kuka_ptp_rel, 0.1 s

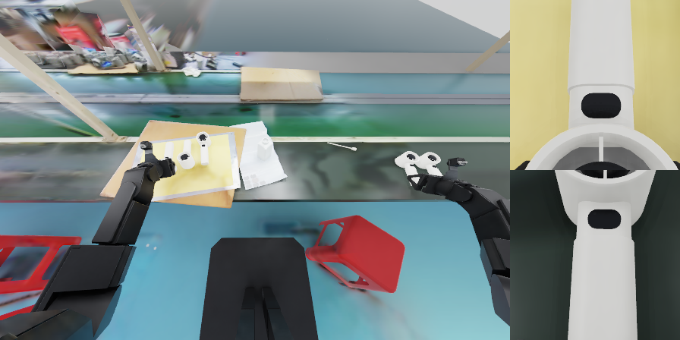R joints -1 46 -20 -50 -35 31 27, 476 -660 46, 70 -13 -70, -17 -99 1, 65. L joints -1 -28 0 91 28 11 -45, 539 397 55, 70 13 -71, 19 -98 0, 58. Torso joints 57. Base. Camera 217 25 571, 50 -1 -87, -1 -100 1

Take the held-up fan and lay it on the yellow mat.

R: PTP_REL {A1 -0.41, A2 0.00, A3 0.39, A4 0.87, A5 0.19, A6 0.15, A7 -0.32}
R: GRIP(65.8)
L: PTP_REL {A1 0.00, A2 0.05, A3 -0.06, A4 -0.44, A5 -0.03, A6 -0.06, A7 0.18}
L: GRIP(17.5)
